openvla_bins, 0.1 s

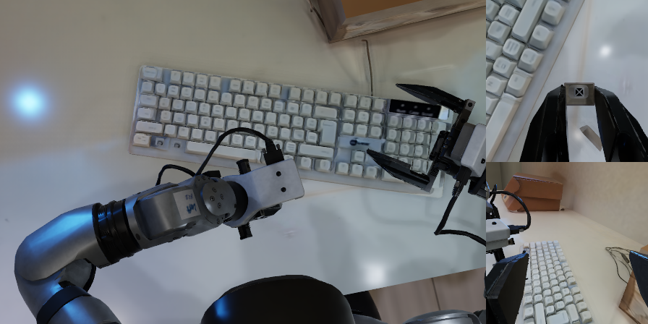R 171 -47 790, -91 -41 5, 41 -91 1, 78. L 41 46 916, 55 -2 84, 29 94 -17, 21. Camera 953, 0 -16 -99

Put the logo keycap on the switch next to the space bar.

123 128 128 134 124 126 204 128 125 125 124 134 125 32
